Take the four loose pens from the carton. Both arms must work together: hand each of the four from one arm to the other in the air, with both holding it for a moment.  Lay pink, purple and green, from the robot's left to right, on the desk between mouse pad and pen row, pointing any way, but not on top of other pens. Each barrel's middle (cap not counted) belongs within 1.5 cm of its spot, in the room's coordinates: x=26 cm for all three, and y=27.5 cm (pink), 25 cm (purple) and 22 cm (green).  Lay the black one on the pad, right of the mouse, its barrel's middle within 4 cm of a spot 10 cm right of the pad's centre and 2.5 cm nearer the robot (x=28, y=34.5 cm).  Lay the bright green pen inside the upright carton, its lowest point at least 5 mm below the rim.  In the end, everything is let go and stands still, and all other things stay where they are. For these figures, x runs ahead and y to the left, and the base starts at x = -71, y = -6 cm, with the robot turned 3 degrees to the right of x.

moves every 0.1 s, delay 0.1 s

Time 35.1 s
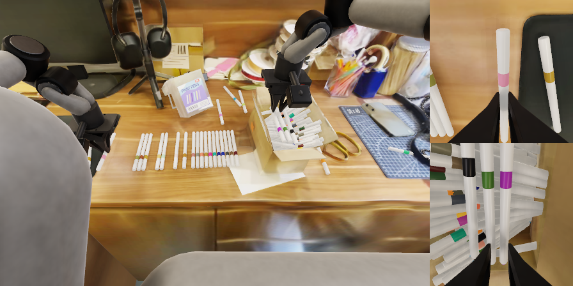C546 R538588363498600500400498495016e581519298 L426608345499600499400499496008e413535275

R495502500500500502500 L501502502
R495502501500500502500 L502502502e501496501
R495501501 L502501502e502494501
R496502500 L503500503
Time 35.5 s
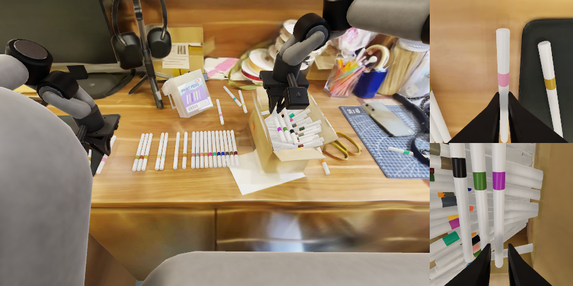C546 R537589363496600500400496495016e581520298 L426611344500600497400500497008e413536275

R497502500 L501499506
R497503500 L501501504
R498503501 L502501504
R498503500 L502502503
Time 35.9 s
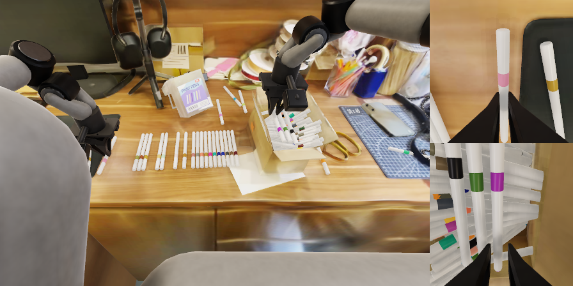C546 R537590363496600500400496495016e582520298 L426611345499600498400499497008e414535276

R497503500 L502503503
R497502500 L502502503
R498502501 L503502503e502496501
R498502501 L503501503e502495501
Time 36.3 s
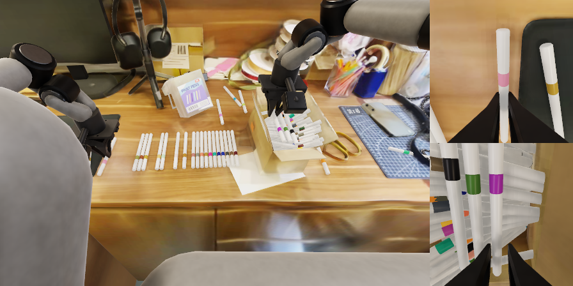C546 R537591363496600500400496495016e582521298 L426612345499600499400499497008e414536276

R499502500 L503500502
L502499502
R498502500 L502499502
R498501500 L502499502
R498501500 L502500502
hold
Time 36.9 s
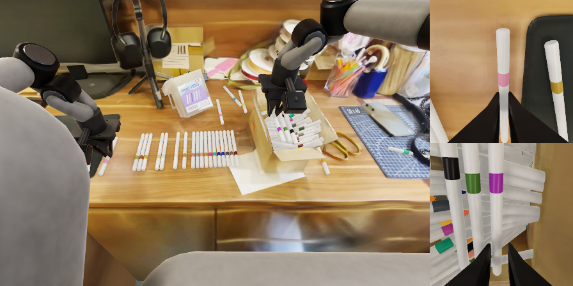C546 R537591363496600500400496495016e582521298 L426612346500600499400500497008e414535276

hold
hold
hold
R500501500500501501484 L500499500500500500514
R500501500500501501484 L500499500500500500512
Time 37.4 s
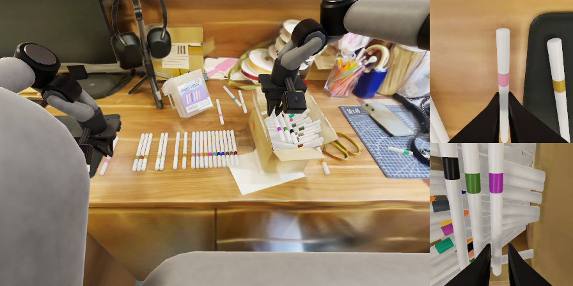C546 R537591363496600500400496495012e582521298 L427613346500600499400500497009e414535276

R498501499499500501493 L500499500500500500509
R499500499499499500493
R500500499500500500493
hold
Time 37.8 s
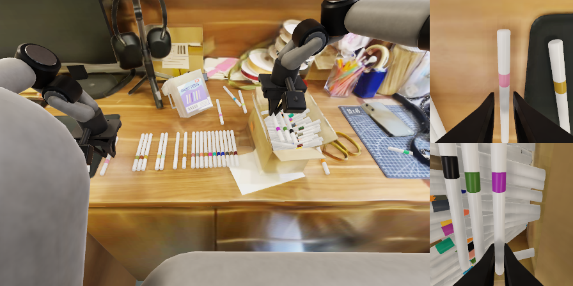C546 R536591364495600500400495495008e582521298 L427613346500600499400500497019e414535276

R500494499 L499488500
R500489499 L499478500
R501476500500500503493 L507458501501500494505
R502466502500500507493 L513444502501501488505
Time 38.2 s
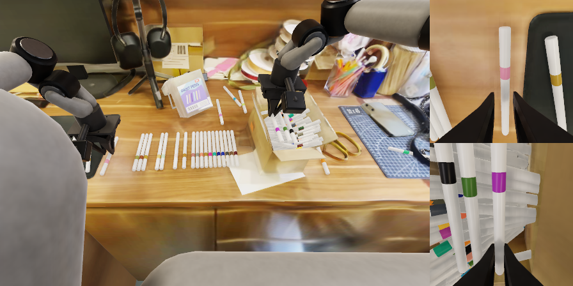C546 R535591362493600499400493495008e582521298 L428608346502600499400502497020e415532276

R503459505502501509493 L522442503501501485500
R505459505502502508493 L532447505501501485500
R503460503501502509493 L543453505500502485500
R500460504501502509493 L546455506501502485500
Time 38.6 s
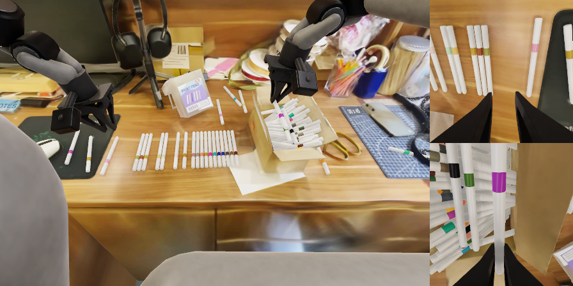C546 R535578362481598497402481495008e583517296 L437588347522597499403522496023e417523276

R498460504502502509493 L545454507502502485500
R495460504502502509493 L545455506501501485500
R491460504502501509493 L546456505501502485500
R488460504502501508493 L547455506502502485500
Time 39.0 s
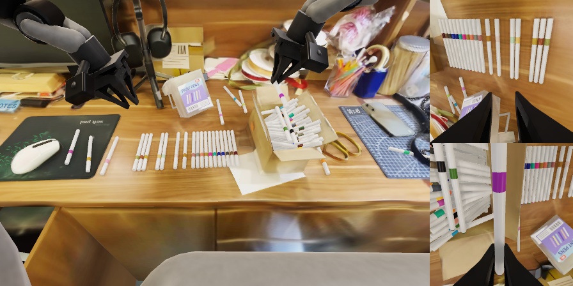C546 R533565363467594498406467498008e583513295 L455571349542591499409542496023e423515278

R485460503501501508493 L547455506501502484500
R483460503501500509493 L545456506501501484500
R484461503502500509493e498495500 L546456505501501485500
R485462502502501509493e500496500 L546456505501501485500
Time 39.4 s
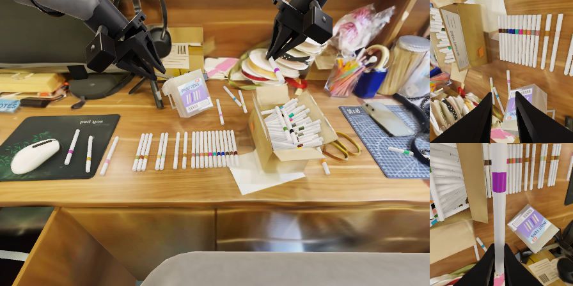C546 R527552364455589498411455499008e580510295 L473554351561579500421561498023e428510280

R485463501501501509493 L546456505501501485500
R486465502500501508493 L546457505501501484500
R485462503501501509493 L545457505501501484500
R483461502501501509493 L545457504500502484500
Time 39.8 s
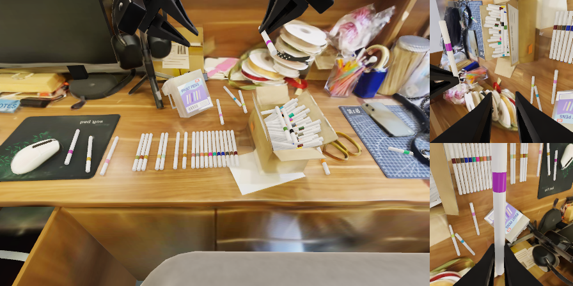C546 R521539364444583499417444500008e579510295 L491538354577564500436577499023e433506282

R484460502501501509493 L546457503500502485500
R484461502501501509493 L546457504501501485500
R490474501501501505493 L528473501501501490500
R497488500 L512490498500502497500
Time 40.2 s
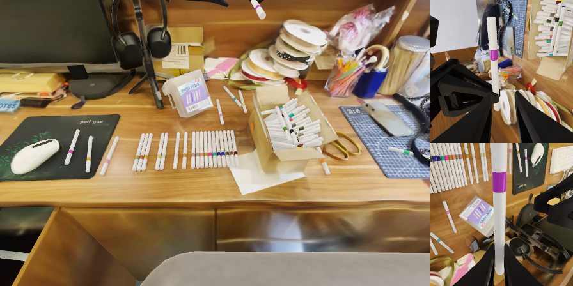C546 R515526365434575499425434501008e577508296 L507522356588547500453588500023e438505285

R501494500 L501498499
R501494500 Le497502500
R501494500 L501500498e496502500
R501493500 L501499498
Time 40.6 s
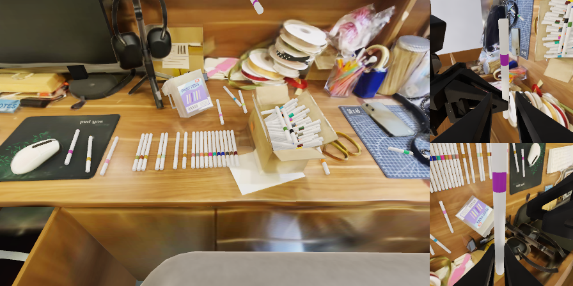C546 R514525365433574499426433501008e576508296 L509521356589546499454589501023e438505286

R500494500
R500497500
R501498500
hold
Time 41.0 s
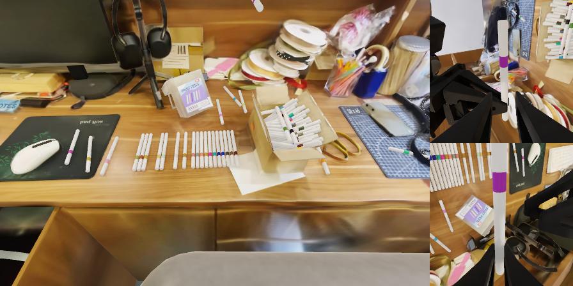C546 R514524365433575500425433501008e576508296 L509520356589546499454589500023e438505286

hold
hold
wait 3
L507503499e499500499
L521511497499499500500e499500499
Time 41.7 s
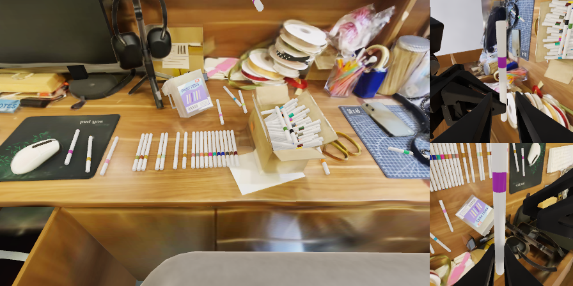C546 R514524365433575500425433501008e576507296 L509521356589546499454589500023e438505286

L525513496e499499499
L513509497e500499500
L503502500
hold
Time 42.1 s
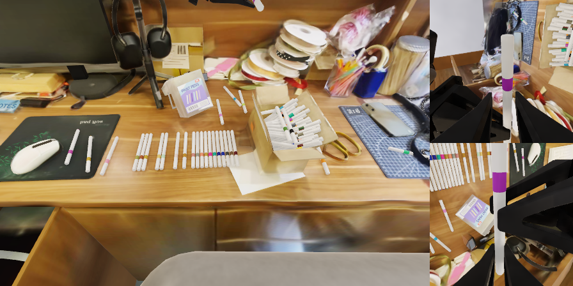C546 R514524365433575500425433501008e576507295 L517523354589545499455589499023e437506286

hold
L499502501
L499502501
hold
hold
